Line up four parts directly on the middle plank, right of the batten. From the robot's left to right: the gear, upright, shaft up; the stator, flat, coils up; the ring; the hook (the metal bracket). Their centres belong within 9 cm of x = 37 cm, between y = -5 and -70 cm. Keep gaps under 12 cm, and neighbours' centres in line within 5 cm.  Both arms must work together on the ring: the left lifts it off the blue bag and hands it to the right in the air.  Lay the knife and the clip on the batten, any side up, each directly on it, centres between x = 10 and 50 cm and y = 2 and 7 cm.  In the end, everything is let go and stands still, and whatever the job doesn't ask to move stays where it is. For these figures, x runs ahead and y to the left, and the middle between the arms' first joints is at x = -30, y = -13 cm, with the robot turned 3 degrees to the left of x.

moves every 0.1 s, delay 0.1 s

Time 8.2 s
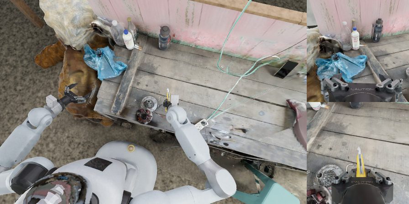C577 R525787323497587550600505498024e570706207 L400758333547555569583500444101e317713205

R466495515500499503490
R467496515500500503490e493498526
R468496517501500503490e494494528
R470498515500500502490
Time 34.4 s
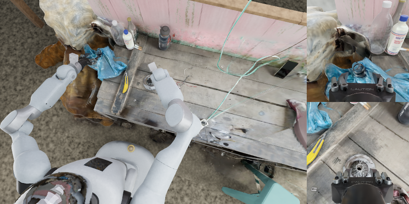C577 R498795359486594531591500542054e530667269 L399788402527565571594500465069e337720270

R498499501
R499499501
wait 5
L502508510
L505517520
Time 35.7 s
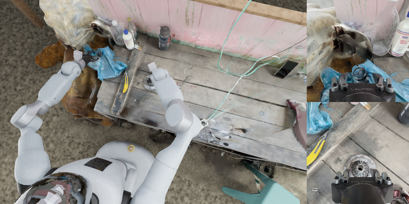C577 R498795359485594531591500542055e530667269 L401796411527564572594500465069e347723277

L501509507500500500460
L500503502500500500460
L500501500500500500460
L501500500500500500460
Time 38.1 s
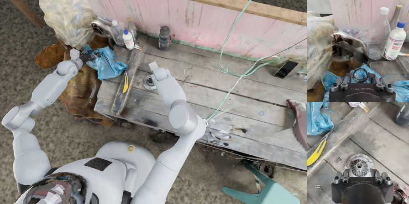C577 R499787357486594531591500541051e534661266 L404783406531563571592499461044e339718274

R496480482500500500481 L511487484501504499490
R494483480499500500495 L512488482501505499490e487487495
R494482475 L517485477502507498490e484485493
R493478473500501500500 L519486474502508498490
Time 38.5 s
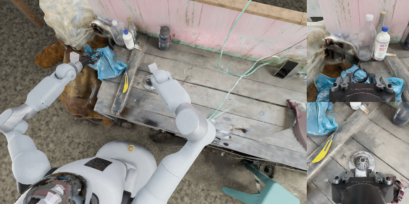C577 R499778349486594531592500539029e539651261 L409777398537561570589498454044e333714271

R493479472e504470486 L523490472501508498490
R491480471499501500500e501469487 L524493471501508498490
R496480471 L525494471502508498490
R495480471500501499500 L524497471502508498490
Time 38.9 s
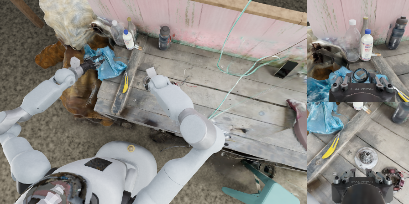C577 R496769339487594532593501537029e541641255 L418773387546558567583497445044e329711267

R496481472500502500500 L525499471502508498490
R494482471499501500500e498473484 L524500472502508498490
R495481473500501500500e495472485 L525501471501508498490
R498489484 L524501472501508498490
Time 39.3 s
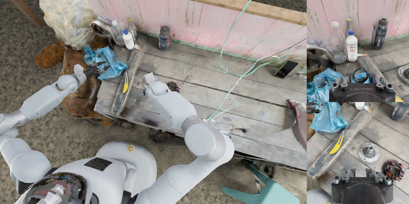C577 R494760329487594532594501534029e543632248 L428772376555554564577497436044e326710264

R500499492 L525501472502509498490
R502502497 L523502472502508498490
R501502498e489491503 L523501472501508498490
R501502498e487490504 L524501471501508498490
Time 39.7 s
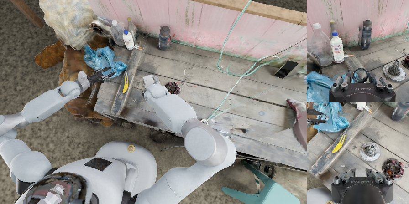C577 R493758326487594533594501534029e542628246 L438772365564551558569497427044e325710263

R503501499 L524500472502508498490
R502501498 L524502471501508498490
L525501472501508497490e502509495
Re490493503 L525501471501508497490e503510494
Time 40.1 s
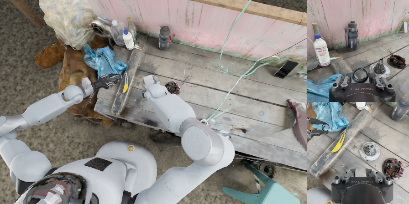C577 R494759326488594532594500534029e540626247 L449773353572547551559497419044e325712262

Re489493503 L524500472501508498490
L524499473502508498490
L525501472502508497490
L524502471501508498490
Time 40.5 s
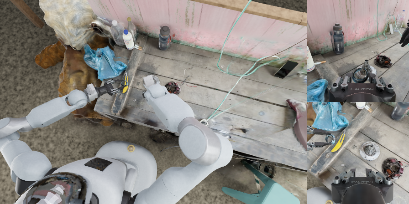C577 R494759326488594532594500534029e538625247 L457772343578543545551498414044e327715261

L524501471501508498490
L526500473502508498490
L526502473501507498490
L529501478501506498490e512517500
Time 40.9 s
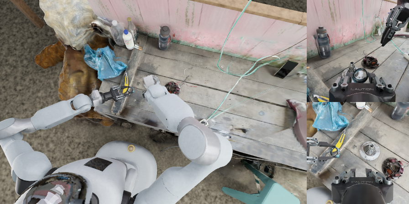C577 R494759326488594532594500534029e538625247 L469773331584540536540499408044e330719261

L531500482501506498490e516520501
L518500491500504499490
Re495497502 L514502501
Re495497502 L518503506
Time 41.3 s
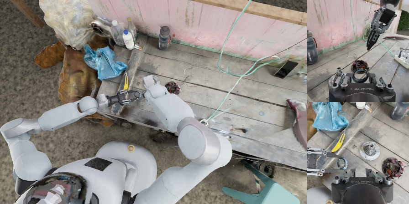C577 R494759326488594532594501534029e538624247 L478772326587538532534500406044e334724262

L521502503500501499490
L510503503
L507503504
L509502504
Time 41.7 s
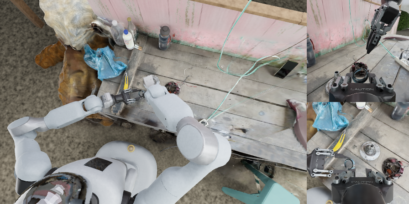C577 R494759326488594532594500534029e537624247 L484772327588537531534500406044e339727264

L509502503
L506503503
L504503504
L504503504
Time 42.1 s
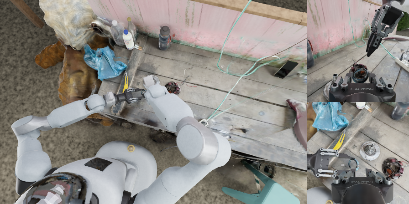C577 R494759326488594532594500534029e537624247 L488772328588536531533500406044e342729266

L504503503
L504502502
L503502503
L501503502
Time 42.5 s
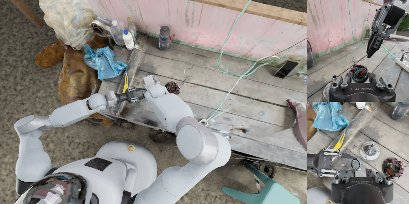C577 R494759326488594532594500534029e537624247 L490772329588537531533500406044e344730267

L500503501
L499503501
L499503501
L498503501
L499502501
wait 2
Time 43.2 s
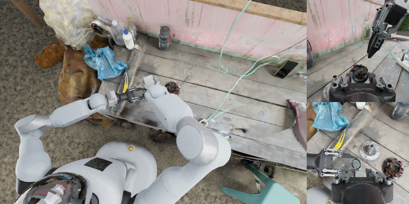C577 R494759326488594532594500534029e536624248 L490773329588537531533500406044e344730267

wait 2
R498511505
R497520509
R498520507
R499516507
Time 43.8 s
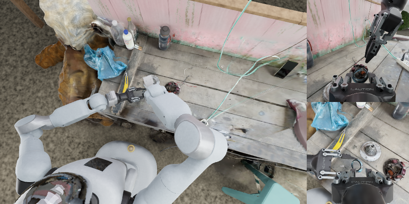C577 R493763328488594532594501534029e536627251 L490773330588537531533500406044e344730267

R499514507e505517508
R499514505e507518507
R498509504
R499507504
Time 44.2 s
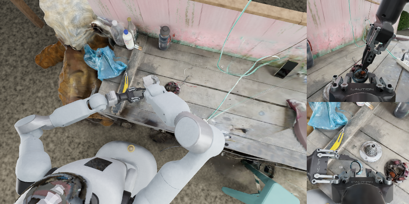C577 R493769330488594532594500534029e536632254 L490773330588537531533500406044e344730267

R499506504
R498506503
R498506503
R499505504e505511502
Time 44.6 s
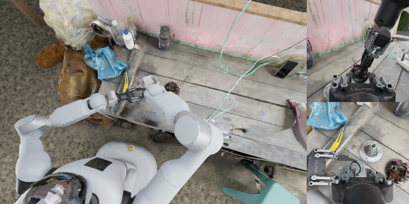C577 R493771331488594532594501534029e537634255 L490773330588537531533500406044e345730267

R499505503e506511502
R499504502
R499502502500500500472
R500500502500500500472
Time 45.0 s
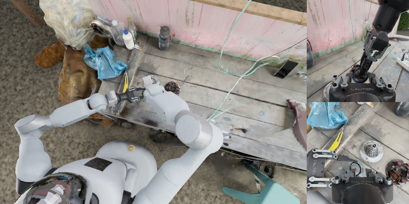C577 R492773331488594532594501534023e538637256 L490773330588537531533500406044e345730267

R500500501500500500483
R498500500500500500490
R498500501500500500490
R499500501500500500490
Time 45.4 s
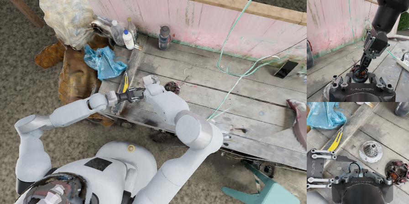C577 R493773332488594532594500533011e538637256 L490773330588537531533500406044e345730267

R499500500
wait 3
L500500500500500500519
L500500500500500500519
L500500500500500500517
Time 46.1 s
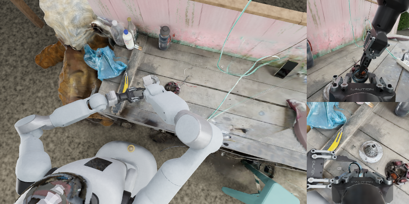C577 R492773332488594532594500534007e538637256 L490773330588537531533500406056e345730267

R501500500500500500494 L500500500500500500506
R501500500500500500494
R501500500500500500494
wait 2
R513501504 L488495496
R526501508 L477490492
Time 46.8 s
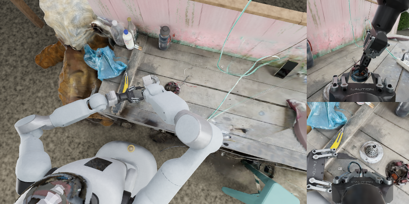C577 R492773332487594532594501535007e538638256 L489772329587537531534500406062e343729267

R536504508 L474493491498500506461
R536508504 L478498491495500512461
R535512498 L484499495495499514472
R534513496 L488502497495498515491
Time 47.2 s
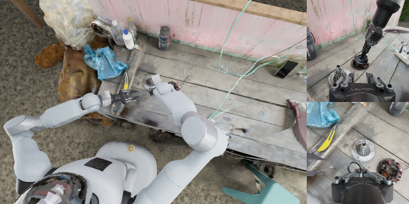C577 R505775333488594532594501534007e542639253 L479773327581550529535499406029e337724266

R533514495 L491505496494499515500
R533514495 L494504497495500513500
R534514495 L494507499495499514500e508464539
R534514495 L493510498494499515500e510437556
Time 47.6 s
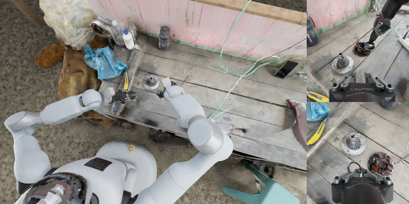C577 R517781331488594532594501534007e547642251 L475775325568569525537498407024e340719273

R534514495 L487515501495499517500
R534514495 L486521499494499518500
R534514497e515515491 L488523498494499518500e536441542
R535514498e515517491 L487524502494499518500
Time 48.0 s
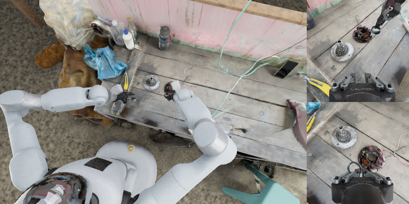C577 R530786329488594532594501534007e551646248 L472781324549585519539498408024e349694294

R533513501 L486531502494499518500
R532513504 L487534504495498517500
R535514505 L489532503496498515500
R535515506 L490529504496499513500e547478513
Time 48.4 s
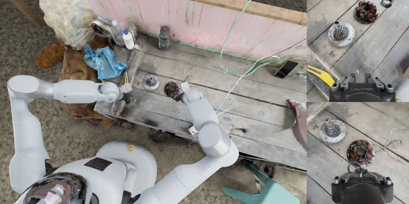C577 R543792329487594532594501534007e555653247 L467793323527596511541499409024e367678305

R535514509 L493516505498499507500e532481508
R534514511e504524502 L497505507
R533514514e502526503 L498501503
R531513517 Le513484502
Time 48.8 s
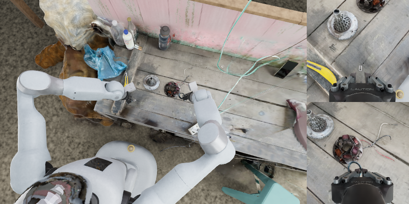C577 R555798332487594532594501534007e556661248 L465798324518598509542500409024e378672308

R530512516 Le517478502
R525510515
R521507511
R514508508 Le517479500
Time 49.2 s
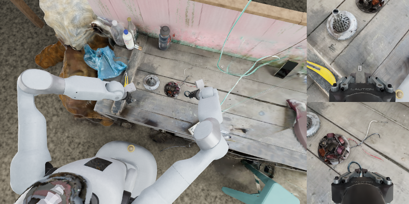C577 R565803337487594532594501534007e554670251 L465798324519598509542500409024e382668309

R509510506 Le523474500
R505510504 L499499502
R505507504
R503505504 Le519481499
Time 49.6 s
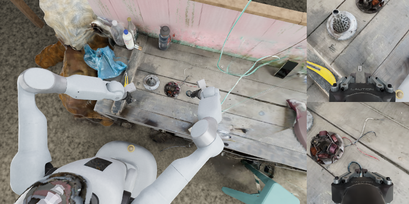C577 R569807339488594532594501534007e553676253 L465798324519598509542500409024e386663309

R501505503 Le522478498
R500505502 L500499502
R500505501
R499505502
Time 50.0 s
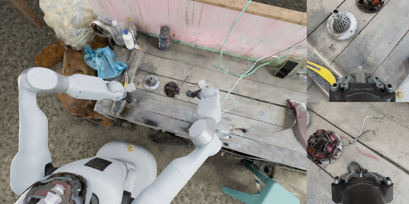C577 R570809339488594532594500534007e552679253 L465799324518598509542500409024e391659308

R499504502 Le515486498
R499502502500500500518 Le514487498
R500500502500501500518
R500499502500500500515e503502497
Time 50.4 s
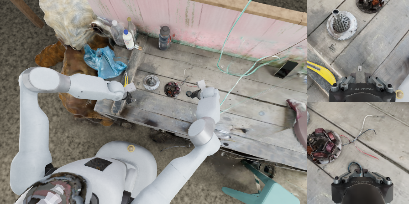C577 R569811339488594532594500534014e551680253 L465798324519598509542500409024e393656308

R500500501500500500505e503502496
hold
hold
hold
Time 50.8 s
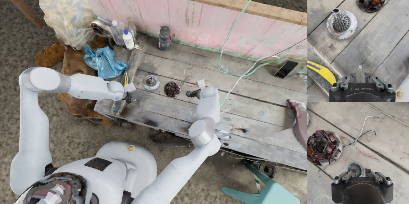C577 R569810340488594532594501533024e552681253 L465799324519598509542500409024e393656308

hold
hold
hold
hold
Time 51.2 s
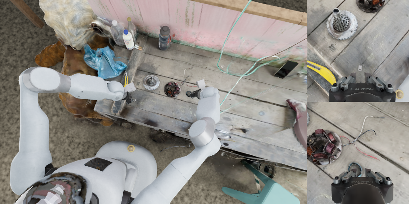C577 R569811340488594532594501533024e552680253 L465799324519598509542500409024e394656308

hold
R502485495 L502511501
R503471490 L505523503
R502475494 L503520501
R500477492500504500500 L502515503
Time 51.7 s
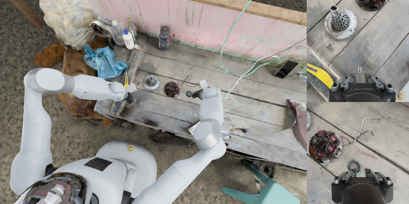C577 R571802338489594533594500533024e556672249 L466805324518598508542500409024e396661308

R501474485499508500500 L503516503
R502468487500508501500e518472475 L503518500
R501468488501508501500e517475474 L502512501
R499468487501510501500 L501507502
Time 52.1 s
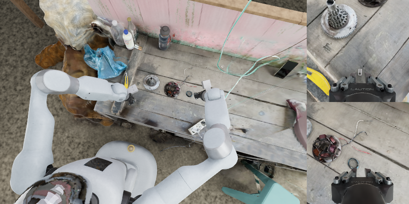C577 R574793333493594533598499522024e561663242 L468810325519598509542500409024e399665309

R498469488500510501500 L501506501
R498469488500509501500 L500504500
R499470488500509501500
R499476492501507501500
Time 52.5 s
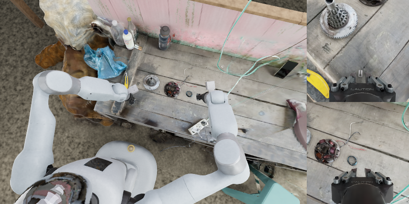C577 R575781327498594533600499507024e565654233 L468812325519598509542500409024e399667309

R496489498e498487497 L500500500500501500476
R496497500e496492504 L500500500500501500476e496503501
L499501500500500500486e496504501
hold
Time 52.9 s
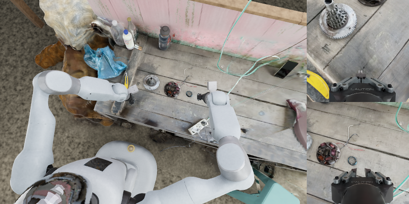C577 R575777326499594534600500502024e566650230 L468812325519598509541500409000e399667309

hold
hold
L499491500
L499485500
L501483499
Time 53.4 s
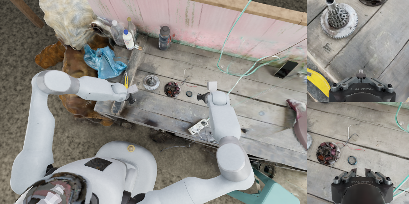C577 R575777326499594534600500502024e565649230 L468809326519598509542500409000e398666309

Re492491509 L500491496
Re490489511 L500493497
R502500499 L499493497
L500492499
